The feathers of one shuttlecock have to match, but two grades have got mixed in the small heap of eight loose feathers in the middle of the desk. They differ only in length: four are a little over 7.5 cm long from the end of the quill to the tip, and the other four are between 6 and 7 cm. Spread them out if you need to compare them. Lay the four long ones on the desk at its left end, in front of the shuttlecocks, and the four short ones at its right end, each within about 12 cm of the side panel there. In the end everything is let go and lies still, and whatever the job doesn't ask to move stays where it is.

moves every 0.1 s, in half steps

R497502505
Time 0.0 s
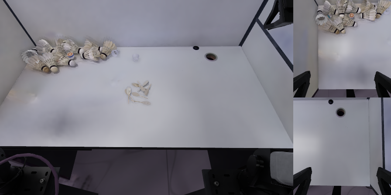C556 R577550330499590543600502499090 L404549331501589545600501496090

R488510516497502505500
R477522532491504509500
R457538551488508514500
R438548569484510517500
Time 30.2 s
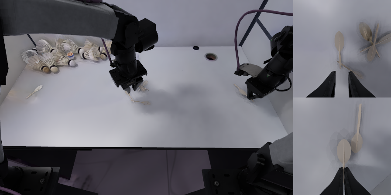C556 R593620328501600498588500548001 L491610331502600499588499548017

R493530483492500503500 L500512500
R493528483492500503500 L498512502
R493528483492500503500 L500512502
R493526483492500503500 L500512502
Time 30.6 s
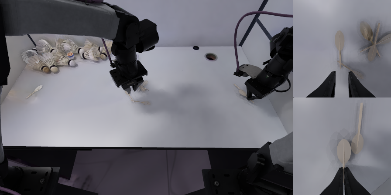C556 R593621328501600497588501548001 L491610331501600499588500548017

R494522485492500503500 L500512502
R496514490 L498506500
R497506496
hold
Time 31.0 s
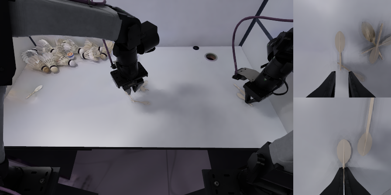C556 R592623326500600495588503548001 L491612331500600498587501548017

hold
hold
hold
R500500500500500500514 L494518501
R500500500500500500513 L490536500500498500500
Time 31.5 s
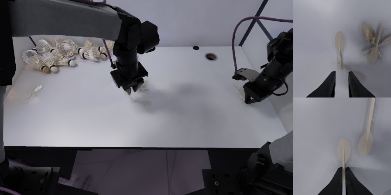C556 R592623326500600495588503548008 L491612331500600498587501548017

R500494500500500500509 L488550500
R500486500 L488558498
R500478500 L494552503
R500468500 L499548506
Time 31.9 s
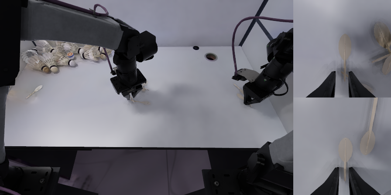C556 R592623325499600493588504547013 L490619330499600497587503548017

R497458507 L501534508
R494448513 L499522506
R483446519506500497500 L497514505
R473450519506502497500 L494512501
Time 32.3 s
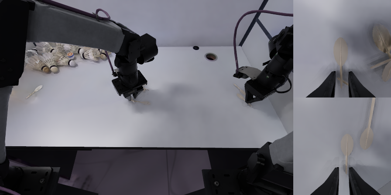C556 R591620325499600493588504548013 L490621331500600498587501548017

R460460518 L492512501
R456468519 L492512499
R461472520506504497500 L492510499500498500482
R463472522508504497500 L492510499500498500482
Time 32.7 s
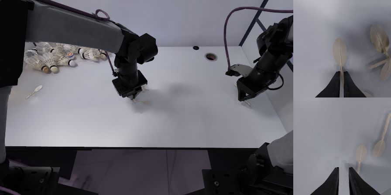C556 R584618326499600491587505549013 L491621331501600499587500549004

R469470523508506497500 L489496498498498502495
R473470520508506497500 L489484498
R483472519508506499500 L489482498
R489472518508504499500 L485474496
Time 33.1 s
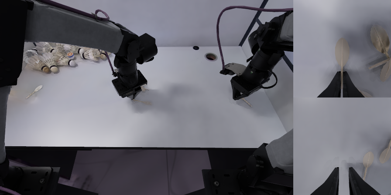C556 R580618327499600491587505549013 L491621331501600498587500549002

R493472517508504499500 L481468497
R491472518508504499500 L479462497
R491474518508502499500 L477458498
R491474518508502499500 L482454499
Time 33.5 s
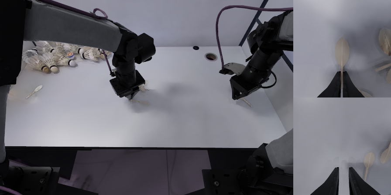C556 R579618328499600491588505548013 L488620331499600496587503550002

R491474518508502499500 L486450500
R491474518508502499500 L488448500
R493474517508502499500 L490452502
R495474517508502499500 L492460501
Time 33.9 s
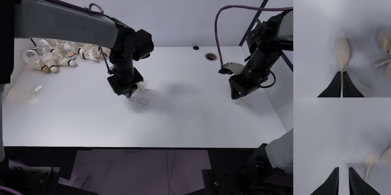C556 R579618328499600491588505548013 L487618331499600496586502550002

R495474517508502499500 L494466499
R495474517508502499500 L496468501
R496478515508502499500 L498468500
R499486506 L498472502
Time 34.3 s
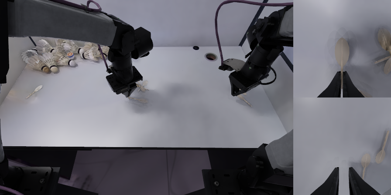C556 R578615330500600495588503547013 L487615330500600497586502550002

R500496500 L498482502
R500500498 L500492502
hold
L503500504
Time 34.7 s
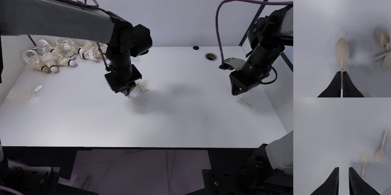C556 R578614330500600495588503547013 L486613330499600497587502549002

L503500504
L503500504
L503500504
L505500503
L505500503
L505500503
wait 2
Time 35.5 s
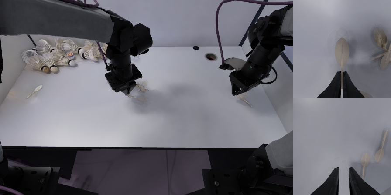C556 R578614330500600495588503547013 L487613331500600498587501549002

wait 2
R476502504 L471502496500508500498
R455502507 L442504491500518500498
R453502507 L435502488500518500498
R449502510 L429498489502524498498
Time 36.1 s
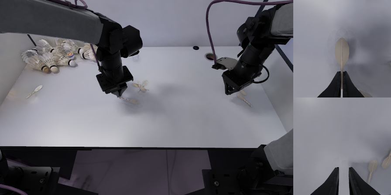C556 R572614331500600495587503549013 L478614329499600497589503545002

R445502511500506500500 L432496493503530495498
R433500515 L419500486502534498498
R452500514500506500500 L442500491502526498498
R454502515500508500500 L444502491502528498498
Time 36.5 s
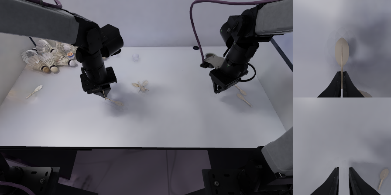C556 R563613332500600496587502550013 L466613328499600497594502535002

R450506514498508498500 L437504488502532498498
R435508514496506499500 L418506483500536498498
R451510510496506499500 L439502487502528498498
R455510509496508499500 L444502489502530498498
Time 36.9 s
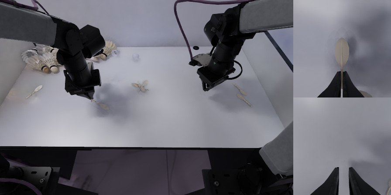C556 R553613334500600497587502550013 L454613326499600497597501523002

R451510510496510499500 L439504487502532498498
R435508514496506499500 L420506482500536498498
R449508510496506499500 L437504488500528498498
R453510509496506499500 L441504487502530498498
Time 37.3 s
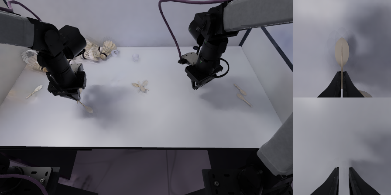C556 R544613336499600497587502549013 L443613325500600498599501512002

R451510508493508497500 L439506483502534498498
R435512512495506497500 L422508478500538500498
R451512508495504497500 L441506485500530500498
R455512507495506497500 L443506487500532498498
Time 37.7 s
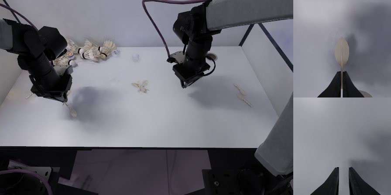C556 R534613338499600497587502549013 L431612323499600498600501499002

R453512507495508497500 L437508484500534498498
R437512514495508497500 L420508478500536498498
R451512508495504497500 L445506482500530498498
R453512507495506497500 L449506484500534498498
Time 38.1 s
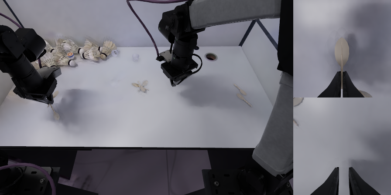C556 R525613340499600497587502549013 L419612321499600498599501488002

R453512507495506497500 L443508483500538498498
R439514512495506497500 L424510478500538498498
R452516506495504497500 L445508482499532496498
R454516505495504495500 L449506486500536498498
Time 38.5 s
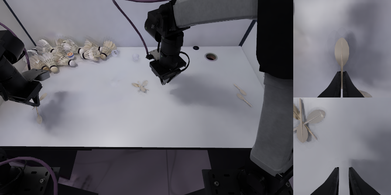C556 R516612342498600497587503548013 L407613319499600498597501476002

R452516506493506495500 L443508485499538496498
R437514512495506495500 L428508483499538496498
R452516506495504495500 L447508484501532496498
R458518503495504495500 L462514488501532496498
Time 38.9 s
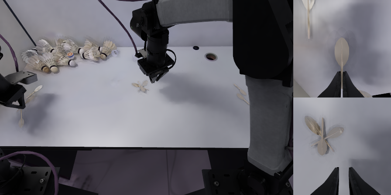C556 R507612344498600498587503548013 L395613318498600498594501467002

R466518501495506495500 L470518491501530496498
R460518506495504495500 L468520491499526496498
R460520504495504495500 L472524490499522496498
R472520502495504495500 L484524490497520496498
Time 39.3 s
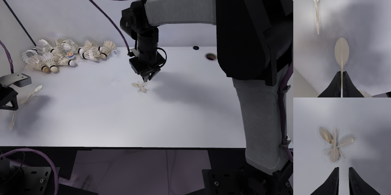C556 R500612345498600497588503548013 L389613317498600499590501456002

R480520501495504493500 L493526493499516496498
R486520500495504493500 L499530494499512496498
R484520502495502495500 L501534492497508494498
R486522500495502495500 L503534491497506494498
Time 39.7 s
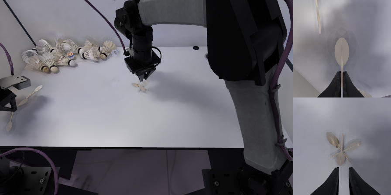C556 R497612345498600497588503547013 L386615317497600499587502451002

R486522500495502495500 L503532493497506494498
R484522501495502495500 L505532493499506494498
R490522500497502494500 L507528493499504494498
R496522499497502494500 L509524491
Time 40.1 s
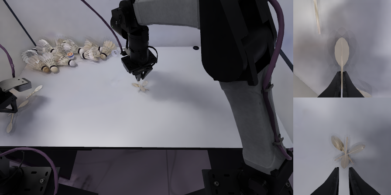C556 R494612346498600497588503547013 L385618317498600499586502450002

R500522498495502495500 L511518492
R502522500495502495500 L511516492
R502522500497500494500 L513516492497502494498
R502522500 L513516490497502494498
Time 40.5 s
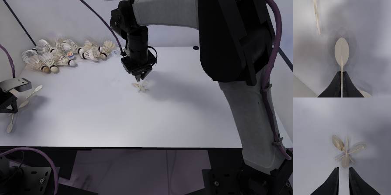C556 R494613346499600496589503546013 L385619317498600499586502449002

R502520500 L511514492497500494498
R500512500 L510508496
R498504502 L506504501
R498498502 L504502501
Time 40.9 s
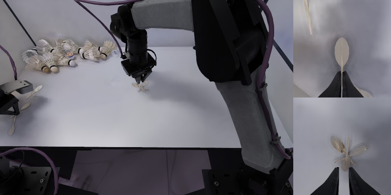C556 R494615345500600494589502546013 L386620316499600498586500449001

R500496502 L504502501
hold
hold
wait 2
R501502506500506500500 L500498500500500500514
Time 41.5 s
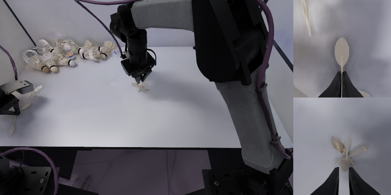C556 R494615345500600495589502546013 L386620316500600498586499449002

R498506512500512500500 L500498500500500500513
R497512521500518500500 L500494500500500500509
R496520527500524500500 L500490500
R500526526498528498500 L500484500
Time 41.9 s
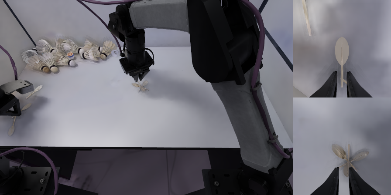C556 R492616348499600496592502540013 L386620316500600498586499449013

R502526528498530498500 L500478500
R504526526498528498500 L500472502
R508524525498528498500 L499464506
R509530521498522498500 L501458508
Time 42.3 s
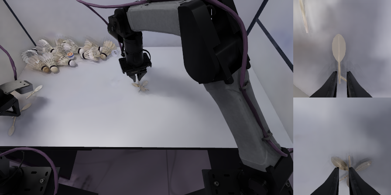C556 R490619351499600495596502529013 L386619315501600497586498449013

R511534517498518498500 L504456510
R510536513498512500500 L513460508
R508536511500508500500 L522464509
R508528511 L528470508
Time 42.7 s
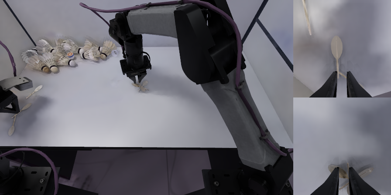C556 R490622352500600495597502525013 L388615316500600497585498448013

R511524506 L528472510
R513522504 L528476512
R512520502 L528478514504496501500
R514520502 L527478514504496501500
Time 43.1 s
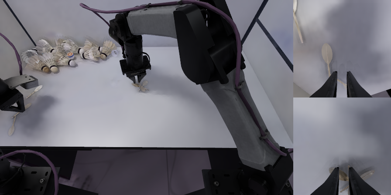C556 R490623353499600495597502524013 L393614316501600496585498447013

R514520502 L526478512504494501500
R514518500498504498487 L522478513504494501500
R514518500498504498487 L522478513504494501500
R506504499 L518480513504494501500
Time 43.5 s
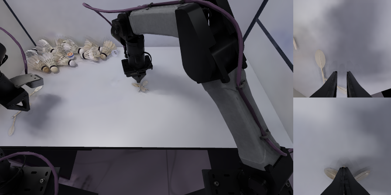C556 R492623353499600495597502523000 L397614317501600496585497447013

R502490498 L516480514507496503500
R502490498 L510480513507496503500
R506482497 L506480511507496503500
R508474497 L504480510504496501500
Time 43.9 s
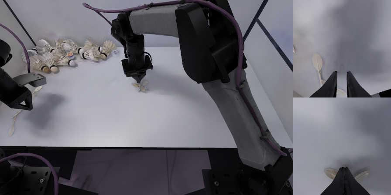C556 R492623353499600495597502523000 L400614317500600496585498448013

R510470496 L503482508504496501500
R512464496 L504482510
R515460494 L504482510504498501500
R517454493 L502482510
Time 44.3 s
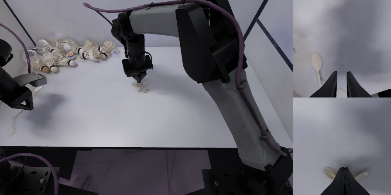C556 R492623353500600495598502522000 L400614317500600496586498449013

R517450493 L502482510506498501500
R513450494 L502482510506498501500
R505450495 L502482510506498501500
R501450496505496503500 L502484510
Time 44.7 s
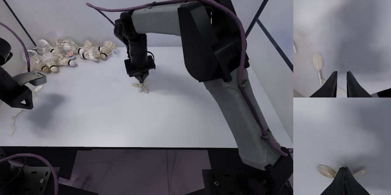C556 R495623352501600492598501521000 L400612318500600498586499449013

R498450498505496503500 L501490506
R498450498505496505500 L500496502
R496450501505496505500
R494454503507496505500
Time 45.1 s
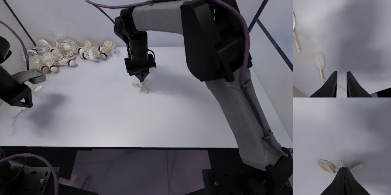C556 R495620352501600493598501521000 L400611319500600498586499449013

R496468503505498503500
R496486501
hold
R496504501
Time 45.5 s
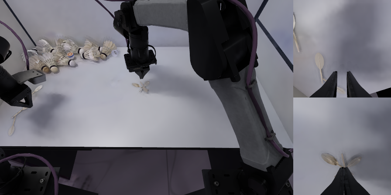C556 R495616352500600494598502522000 L400611319500600498586499449013

R496504503
R497504505
R497504505
R498506502
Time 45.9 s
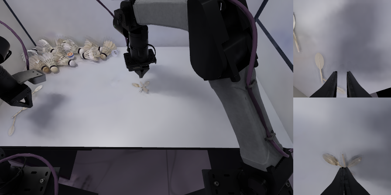C556 R494615353499600495598502522000 L400611319500600498586499449013

R500508500
R502510498
R502510498
R502510498
R502516498498494498514
R501524496498488498513
R499534494498482498510
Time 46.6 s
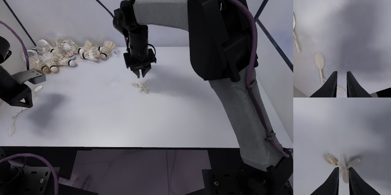C556 R494615352499600495597502525013 L400611319500600498586499449013

R501544492498478498500
R503552491498480498500
R501554494498484498500
R499552496498490500500
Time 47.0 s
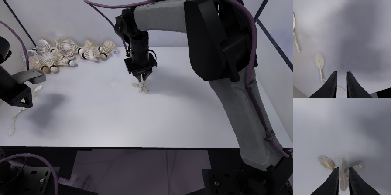C556 R495620351500600494595502532013 L400611319500600498586499449013

R498550498500494500500
R499538496
R500528498
R500520498
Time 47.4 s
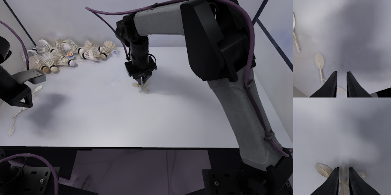C556 R495624352499600495594502534013 L400611319500600498586499449013

R501518496
R501518494
R503518491
R503516491495498497487
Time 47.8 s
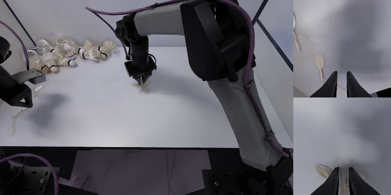C556 R495624352499600496594502534013 L400611319500600498586499449013

R503516493495498497487
R503516491
R503516491
R501516492
R503516491
R503502491
R503488491
R513466490
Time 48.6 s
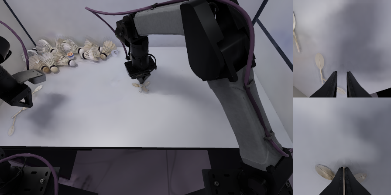C556 R495624352500600496594502535001 L400611319500600499586499449013

R522444486
R520446489
R513446494
R506446499
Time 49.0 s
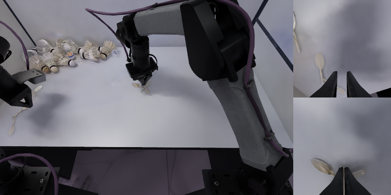C556 R497624350503600492593501536001 L400611319500600499586499449013

R502448502505502505499
R501448504507502507499
R501448504507502507499
R499450506507502507499
